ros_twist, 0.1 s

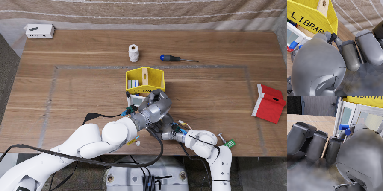R 480 0 136, 73 59 34, 20 -66 72, 12, tips -32 -154 229, -28 -171 229, -14 -149 134, 6 -152 126, 27 -156 120. L 483 -26 251, 93 7 -36, 10 -99 7, 11, tips -37 156 228, -38 174 228, -9 137 133, 10 139 129, 36 142 125. Camera 108 25 1037, 43 -1 -90, -1 -100 0

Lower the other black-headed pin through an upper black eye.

right_twist: {linear: {x: 0.000, y: 0.000, z: 0.000}, angular: {x: 0.00, y: 0.00, z: 0.00}}
right_gripper: {position: 0.000}
right_thumb: {thumb_x: 0.000, thumb_y: 0.000, thumb_z: 0.000}
right_index: {index_x: 0.000, index_y: 0.000, index_z: 0.000}
right_middle: {middle_x: 0.000, middle_y: 0.000, middle_z: 0.000}
right_ring: {ring_x: 0.000, ring_y: 0.000, ring_z: 0.000}
right_little: {little_x: 0.000, little_y: 0.000, little_z: 0.000}
left_twist: {linear: {x: 0.026, y: -0.052, z: 0.025}, angular: {x: 0.10, y: -0.17, z: -0.14}}
left_gripper: {position: 0.000}
left_thumb: {thumb_x: 0.000, thumb_y: 0.000, thumb_z: 0.000}
left_index: {index_x: 0.000, index_y: 0.000, index_z: 0.000}
left_middle: {middle_x: 0.000, middle_y: 0.000, middle_z: 0.000}
left_ring: {ring_x: 0.000, ring_y: 0.000, ring_z: 0.000}
left_little: {little_x: 0.000, little_y: 0.000, little_z: 0.000}
